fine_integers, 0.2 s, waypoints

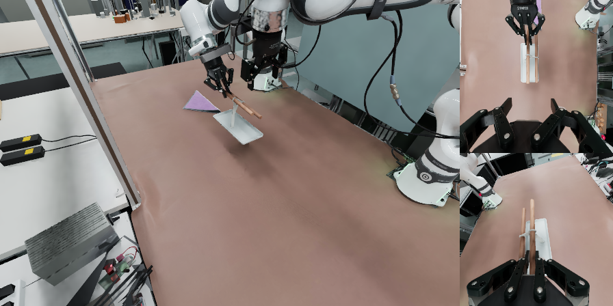R 509 -108 275, -15 53 -84, 98 -1 -18, 15. L 499 107 408, -16 -15 -98, -99 -2 17, 88. Camera 930 623 726, -38 -63 -68, -86 51 0
50918,-10766,27478,-18968,-17831,-3583,1549,49912,10694,40760,20996,-20319,-214,8800

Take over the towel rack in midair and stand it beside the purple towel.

51624,-15004,27486,-18936,-17653,-3656,0,48496,11499,41455,20776,-20219,-613,8760
